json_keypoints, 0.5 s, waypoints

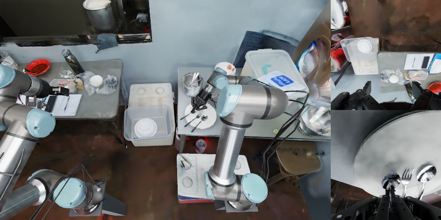R 506 -208 50, -44 51 -74, -79 -61 5, 5. L 382 461 424, 48 2 -88, 1 100 3, 88. Camera -133 -27 1054, 55 0 -84, -2 -100 -2
{"right": {"points": [558.5, -268.6, 138.9, 516.3, -200.0, 49.1, 496.2, -215.5, 50.3]}, "left": {"points": [324.4, 458.2, 529.3, 382.0, 514.5, 425.4, 381.4, 406.9, 422.5]}}

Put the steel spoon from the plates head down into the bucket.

{"right": {"points": [558.2, -269.5, 130.3, 523.3, -194.6, 40.5, 488.4, -221.0, 42.8]}}
